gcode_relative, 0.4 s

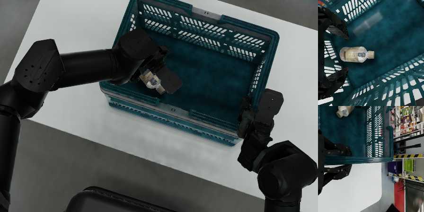R 503 -216 221, 68 -1 -73, -1 -100 0, 19. L 541 116 87, 12 3 -99, -85 52 -9, 87. Camera 150 -47 1333, 22 7 -97, 32 -95 0

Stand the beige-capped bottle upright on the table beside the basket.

T1 G91 G1 X0.0 Y0.0 Z0.0 A0.0 B0.0 C0.0 S7.7
T2 G91 G1 X-1.0 Y-1.5 Z-45.8 A0.0 B0.0 C0.0 S87.0
